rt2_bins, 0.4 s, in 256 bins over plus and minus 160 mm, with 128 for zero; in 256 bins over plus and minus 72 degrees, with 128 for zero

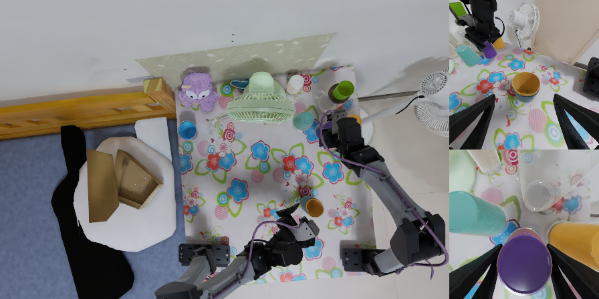R 480 -162 63, 50 9 -86, 17 -98 -1, 64. L 166 -47 149, 50 -69 -52, -81 -59 -1, 89. Camera 329 162 1057, 7 7 -99, 1 -100 -7

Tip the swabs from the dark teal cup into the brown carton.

0 127 128 147 128 128 128 35 142 108 104 128 128 110 0
